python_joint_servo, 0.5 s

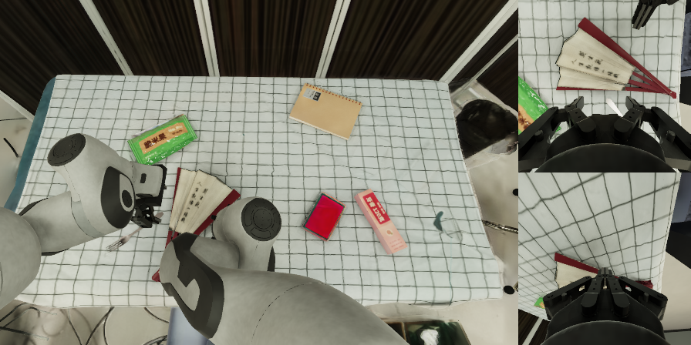R joints 26 16 15 -140 49 170 55, 413 84 73, 10 34 -93, -95 30 1, 1. L joints 2 12 0 -140 -20 150 64, 480 245 74, -1 -18 -98, -100 0 1, 85. Camera 278 -23 834, 37 1 -93, 4 -100 1
right.servo_j([0.458, 0.282, 0.256, -2.448, 0.847, 2.970, 0.963])
right.gripper.move(0.001)
left.servo_j([0.035, 0.213, -0.008, -2.446, -0.357, 2.619, 1.123])
left.gripper.move(0.085)

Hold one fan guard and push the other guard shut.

right.servo_j([0.632, 0.361, 0.113, -2.422, 0.719, 3.028, 1.256])
right.gripper.move(0.000)
left.servo_j([0.163, 0.356, -0.088, -2.390, -0.579, 2.644, 1.397])
